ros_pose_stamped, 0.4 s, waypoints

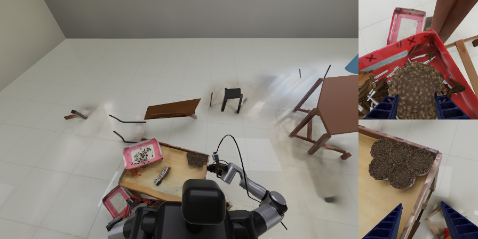R 427 -179 139, 54 25 -80, 24 -96 -14, 60. L 168 452 -160, 28 49 -82, 86 -50 -1, 49. Camera -45 49 1302, 63 3 -77, 3 -100 -1
right_pose: {position: {x: 0.4274, y: -0.1795, z: 0.1388}, orientation: {x: -0.945, y: -0.092, z: -0.295, w: 0.103}}
right_gripper: {position: 0.0605}
left_pose: {position: {x: 0.1678, y: 0.4516, z: -0.1596}, orientation: {x: -0.828, y: -0.475, z: -0.257, w: 0.151}}
left_gripper: {position: 0.0491}

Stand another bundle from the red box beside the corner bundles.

right_pose: {position: {x: 0.3875, y: -0.2312, z: 0.1944}, orientation: {x: -0.930, y: -0.149, z: -0.324, w: 0.086}}
left_pose: {position: {x: 0.1648, y: 0.4337, z: -0.1029}, orientation: {x: -0.832, y: -0.470, z: -0.258, w: 0.144}}
left_gripper: {position: 0.0064}
